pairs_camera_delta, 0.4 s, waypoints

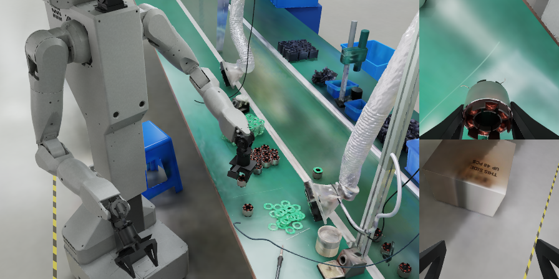R -211 419 1442, 48 86 -20, -71 23 -67, 89. L 142 171 1941, -1 81 58, -86 -30 41, 44. Base. Camera 1317, 0 -83 -56

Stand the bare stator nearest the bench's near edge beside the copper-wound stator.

R: position x=+0 y=+0 z=+0 rotation rx=+0.1 ry=+0.0 rz=+0.0 | L: position x=+2 y=+25 z=-29 rotation rx=-0.3 ry=-4.2 rz=-3.2 grip=-11 | base forward=+0 left=+0 turn_left=+0.0
